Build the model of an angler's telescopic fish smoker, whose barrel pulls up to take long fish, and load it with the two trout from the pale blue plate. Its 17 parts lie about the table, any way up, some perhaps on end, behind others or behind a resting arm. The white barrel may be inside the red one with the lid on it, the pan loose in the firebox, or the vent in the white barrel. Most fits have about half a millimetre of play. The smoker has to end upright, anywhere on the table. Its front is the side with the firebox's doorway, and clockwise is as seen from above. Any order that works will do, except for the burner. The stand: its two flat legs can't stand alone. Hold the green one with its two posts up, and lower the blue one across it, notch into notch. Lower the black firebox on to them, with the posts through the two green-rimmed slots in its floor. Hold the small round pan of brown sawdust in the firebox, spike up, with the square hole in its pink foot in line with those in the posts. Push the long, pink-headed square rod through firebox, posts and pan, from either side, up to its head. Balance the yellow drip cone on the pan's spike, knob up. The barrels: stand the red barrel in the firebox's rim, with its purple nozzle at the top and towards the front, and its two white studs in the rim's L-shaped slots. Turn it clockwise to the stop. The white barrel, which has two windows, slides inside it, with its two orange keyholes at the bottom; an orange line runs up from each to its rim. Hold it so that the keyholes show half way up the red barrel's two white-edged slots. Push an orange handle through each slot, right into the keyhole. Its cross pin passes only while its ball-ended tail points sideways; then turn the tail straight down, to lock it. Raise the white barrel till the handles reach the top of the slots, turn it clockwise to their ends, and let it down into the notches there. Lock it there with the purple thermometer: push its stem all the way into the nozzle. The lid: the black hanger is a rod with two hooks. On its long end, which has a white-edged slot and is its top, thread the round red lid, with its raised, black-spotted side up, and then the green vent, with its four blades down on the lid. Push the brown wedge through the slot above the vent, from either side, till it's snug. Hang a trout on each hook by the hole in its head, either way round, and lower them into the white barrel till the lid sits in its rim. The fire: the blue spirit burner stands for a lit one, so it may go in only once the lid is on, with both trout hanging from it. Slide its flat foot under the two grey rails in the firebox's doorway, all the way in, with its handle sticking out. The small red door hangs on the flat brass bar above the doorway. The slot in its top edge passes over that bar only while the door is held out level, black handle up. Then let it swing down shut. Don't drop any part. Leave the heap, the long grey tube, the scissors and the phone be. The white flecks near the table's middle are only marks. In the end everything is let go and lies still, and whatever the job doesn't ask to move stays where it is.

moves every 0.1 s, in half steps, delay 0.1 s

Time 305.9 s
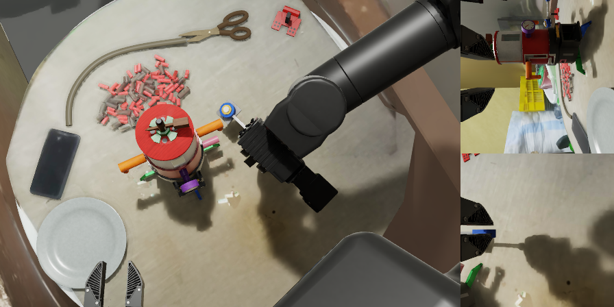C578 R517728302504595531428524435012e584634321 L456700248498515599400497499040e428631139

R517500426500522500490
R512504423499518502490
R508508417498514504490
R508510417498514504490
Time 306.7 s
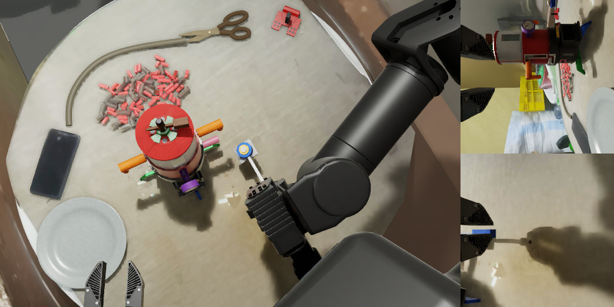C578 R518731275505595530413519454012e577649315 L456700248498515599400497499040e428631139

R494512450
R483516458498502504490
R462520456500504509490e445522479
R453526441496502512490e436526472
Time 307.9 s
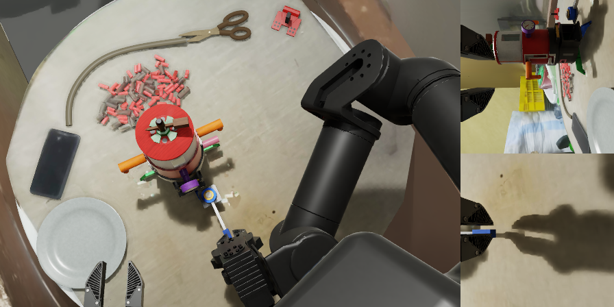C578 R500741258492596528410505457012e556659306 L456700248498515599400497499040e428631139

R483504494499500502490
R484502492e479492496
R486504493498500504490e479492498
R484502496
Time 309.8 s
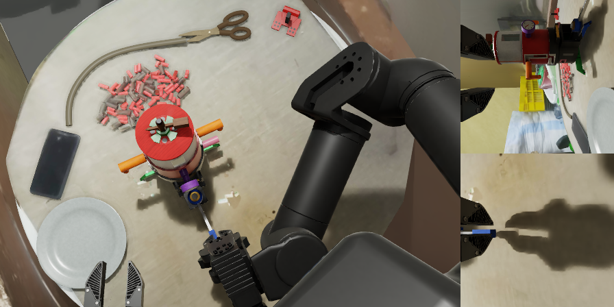C578 R494743259488596526410501457012e553658305 L456700248498515599400497499040e428631139

R496500513
R494500517
R492500516e494486508
R494500517e492486507
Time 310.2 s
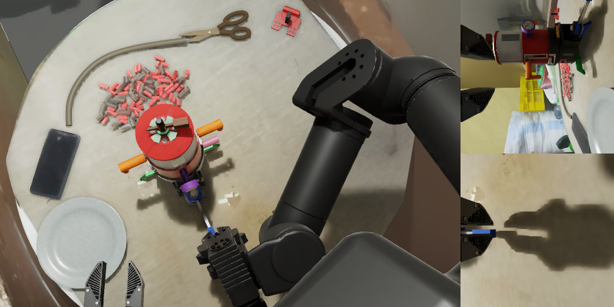C578 R493743261488596526410500457012e553657306 L456700248498515599400497499040e428631139

R494500517
R495500515
R494500517
R494500517
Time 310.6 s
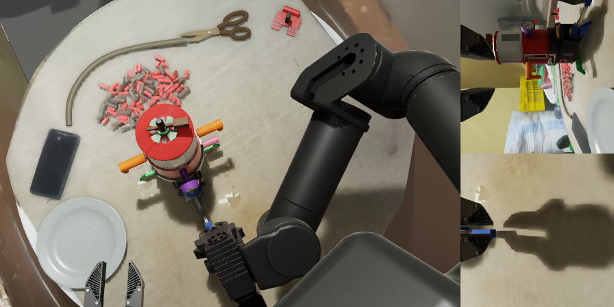C578 R492743263488596526410501457012e553655307 L456700248498515599400497499040e428631139

R494500517
R494498517
R492498516
R492500516
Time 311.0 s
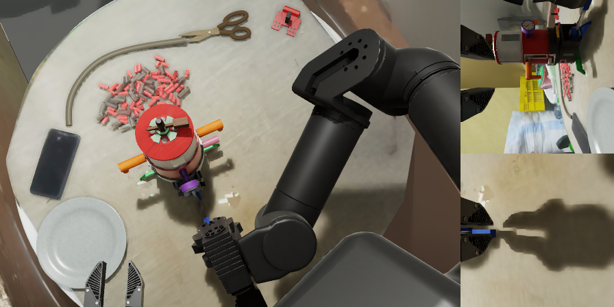C578 R491744265488596526410501457012e553654308 L456700248498515599400497499040e428631139

R491500518
R491498518
R491498518
R492498516
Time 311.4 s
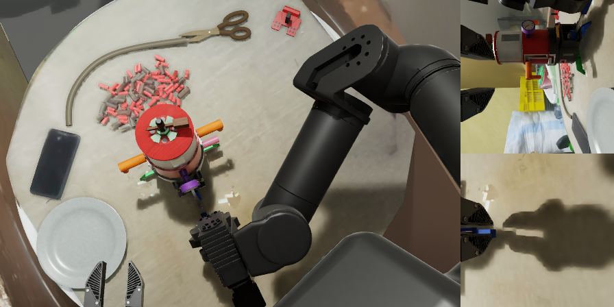C578 R490744268488596526410501457012e554653309 L456700248498515599400497499040e428631139

R492498516
R492498516
R491498518
R490498520
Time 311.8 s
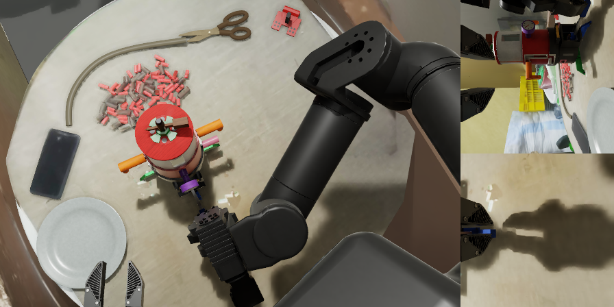C578 R489744270488596526410501457012e554652310 L456700248498515599400497499040e428631139

R491498518
R491498518
R490498520
R491498518
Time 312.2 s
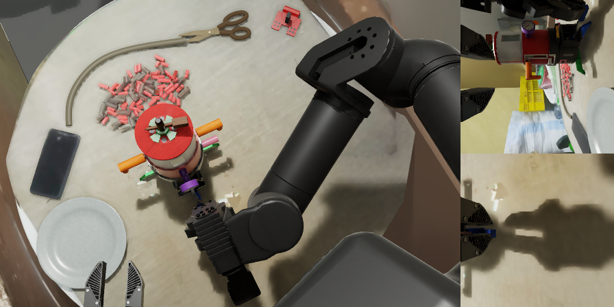C578 R488744272488596526410501457012e554651310 L456700248498515599400497499040e428631139

R492498516
R492498516
R492498516502502501490
R491498518
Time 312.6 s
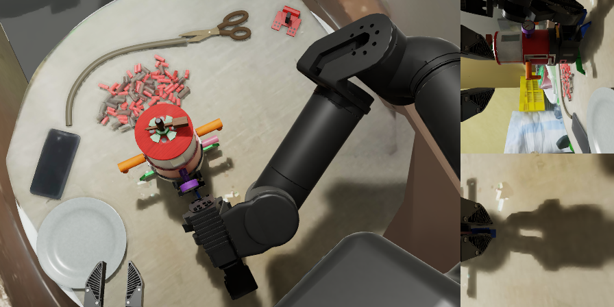C578 R487744275488596527410501457012e555650311 L456700248498515599400497499040e428631139

R492498516
R492496516
R491496518
R491498518
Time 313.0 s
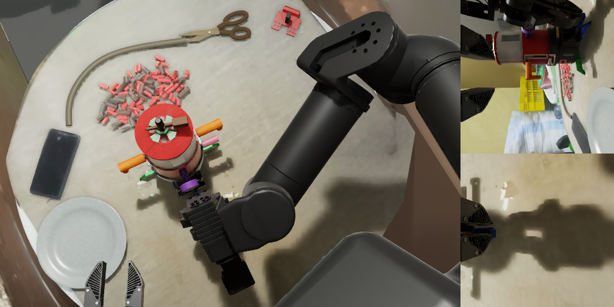C578 R486744277488596527410501457012e555650311 L456700248498515599400497499040e428631139

R493498514
R496498507
R497498505
R498498504
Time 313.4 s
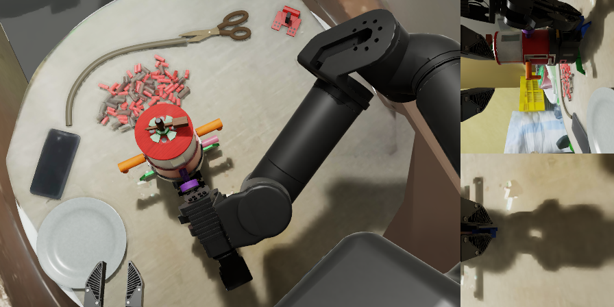C578 R485744278488596527410501457012e555649312 L456700248498515599400497499040e428631139

R498498504
R498498504
R498498504
R498498504
R498498504
R498498504
R498498504
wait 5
R500500500500500500516
R500500500500500500516
R502500501500500500513
R503502499500500500505
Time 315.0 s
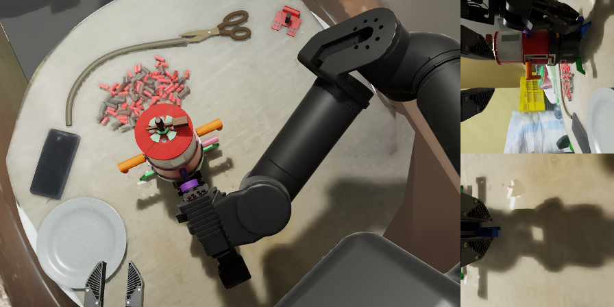C578 R485743279488595527409501458026e555649312 L456700248498515599400497499040e428631139

R504502497
R503502495
R504502496
R509492487
R514480476
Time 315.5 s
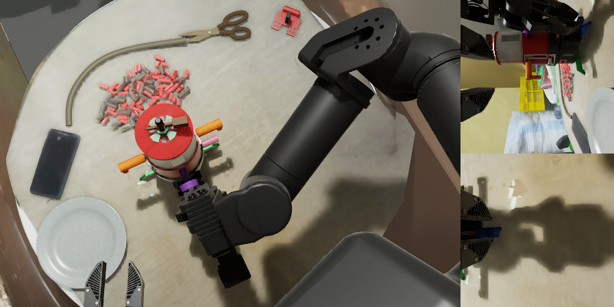C578 R485743278488595528409501458026e556649312 L456700248498515599400497499040e428631139

R533470483500502500500
R553468497501504503500
R561482521503506504506
R560494537505508503506
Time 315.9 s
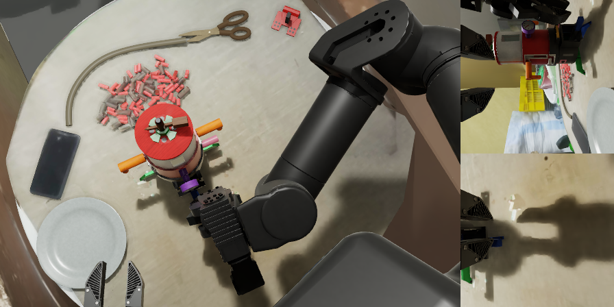C578 R493736278486595529408499461027e561647314 L456700248498515599400497499040e428631139

R559500547506510501500
R544502529503506499500
R536502536504508500500
R536502549509510504500
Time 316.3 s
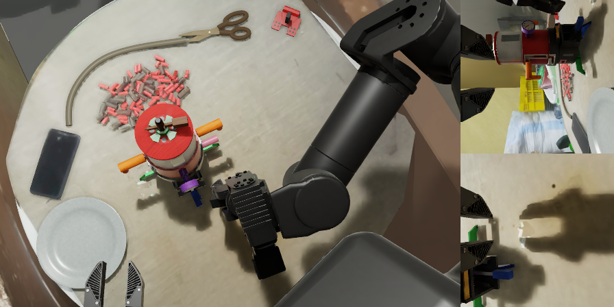C578 R502736289486592536405499468032e572645317 L456700248498515599400497499040e428631139

R544504560510512503500e554496504
R535506538505508498500
R530506539507510499500
R527504554511512501500
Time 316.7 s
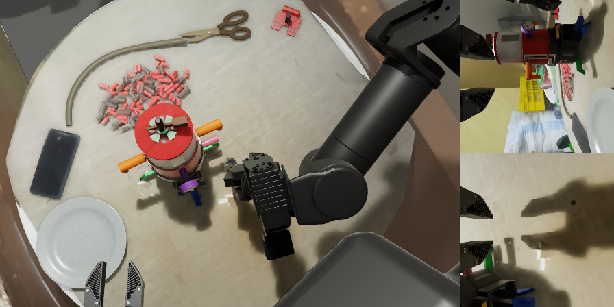C578 R507736298487590541404499473032e578644318 L456700248498515599400497499040e428631139

R537508565512514499500
R525506544509510500500
R522506545509512500500
R526508555509514500500
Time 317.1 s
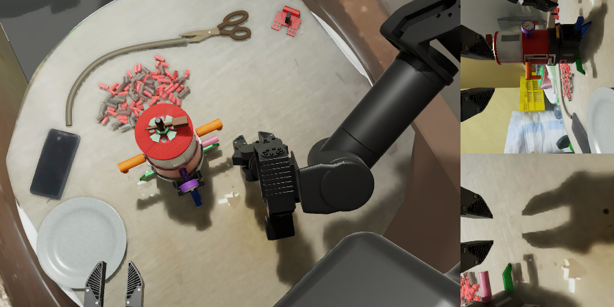C578 R512736311491586550401499484032e582643318 L456700248498515599400497499040e428631139

R531510567512516499500
R521506547509512500500
R522506545507514499500
R526508555509518500500
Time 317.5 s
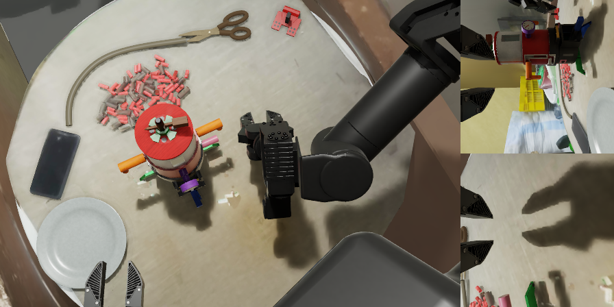C578 R516737323496582557400499494032e584643318 L456700248498515599400497499040e428631139

R530508566512520499500
R521506544507512499500
R518504545507514499500e510510494
R523506556507518499500e508512493
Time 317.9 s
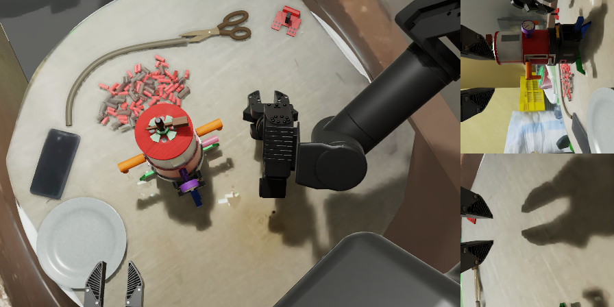C578 R520737335503578562400499506032e585644318 L456700248498515599400497499040e428631139

R528508565510522498500
R521506544507516499500
R517506542505514498500
R522506554508518497500
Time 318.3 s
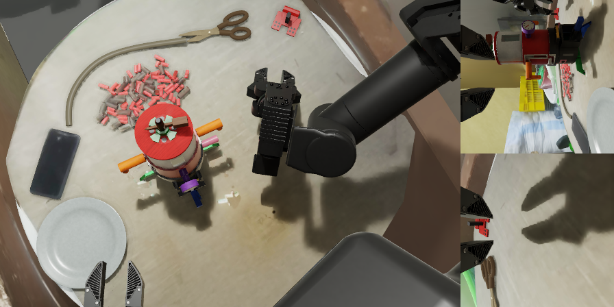C578 R525738347512574566402499519032e585645317 L456700248498515599400497499040e428631139

R523504565510520498500
R515506541505514498500
R513506542505512498500
R513508547506514496500
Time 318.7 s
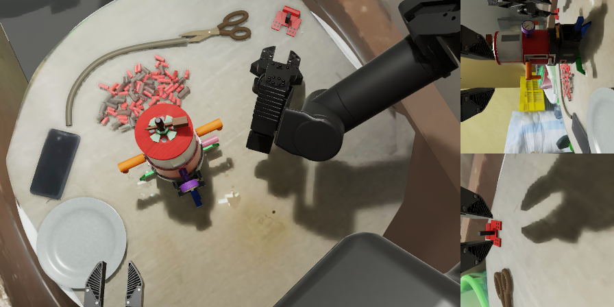C578 R528738356520570568404499528032e583646317 L456700248498515599400497499040e428631139

R512506548506514496500
R507506535505510498500
R506506528504506497500
R505508521504504497500
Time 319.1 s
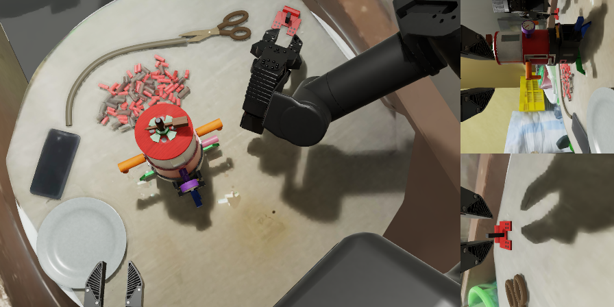C578 R530738366526567570407499536032e580647317 L456700248498515599400497499040e428631139

R501508516504504497500
R499508511
R500508509
R501506507501502498500
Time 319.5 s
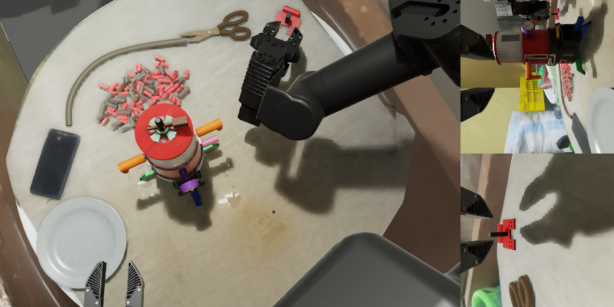C578 R530738370528565570407499538032e578648316 L456700248498515599400497499040e428631139

R501506507
R499508506
R502506505501502498500
R500506500
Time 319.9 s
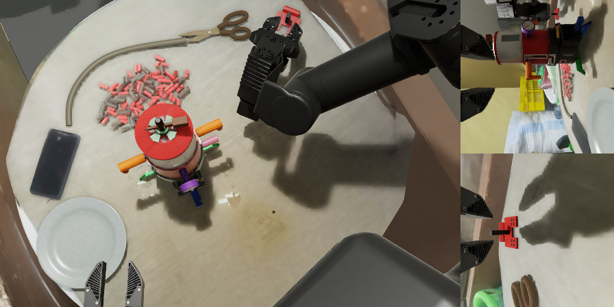C578 R531739372530564571408499540032e577648316 L456700248498515599400497499040e428631139

R498506495
R499506493
R501506494
R501506494
R501506494
R501506494
R501506494
R500504496
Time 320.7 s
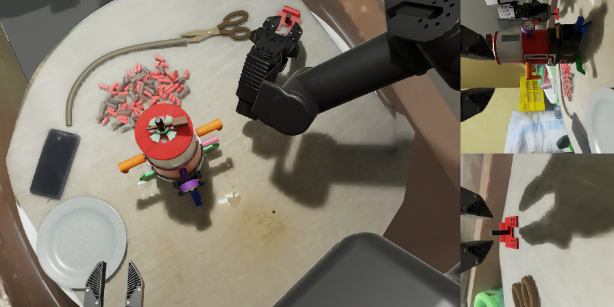C578 R531739372531564571408500540032e577649316 L456700248498515599400497499040e428631139

R497502496
hold
hold
hold
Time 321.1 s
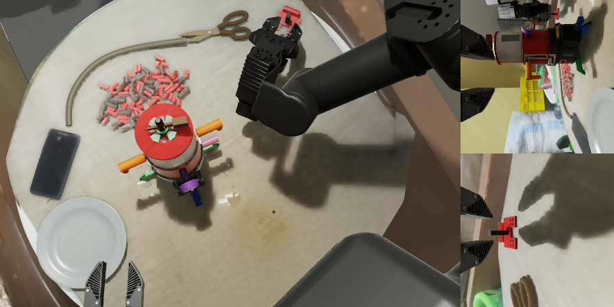C578 R530740372530564571408500539032e577649316 L456700248498515599400497499040e428631139

hold
R505514512
R510522521
R511518519
R508514515
R506514514
